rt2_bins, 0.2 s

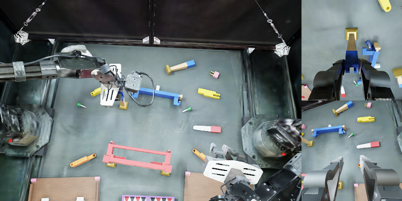R -69 -213 250, 65 13 -75, -10 -96 -26, 28. L 128 102 114, -2 -28 -96, 99 -10 0, 22. Camera -184 -12 924, 35 0 -94, 4 -100 1

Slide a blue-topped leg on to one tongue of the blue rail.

0 129 129 127 127 130 127 139 128 127 130 126 127 128 255
